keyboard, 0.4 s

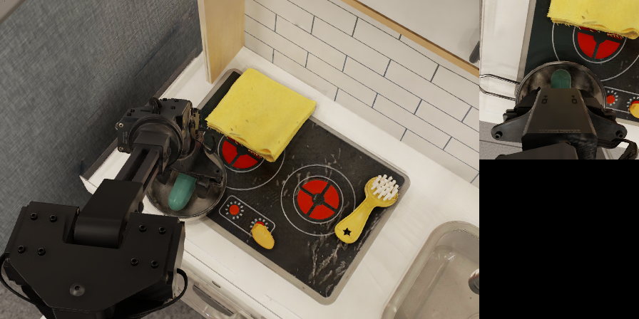R -66 742 297, 1 100 -1, 93 -1 -37, 44. Camera 765, 0 92 40, 100 0 0

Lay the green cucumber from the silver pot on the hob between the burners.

> a2 f1 w1 i1 q1 x33
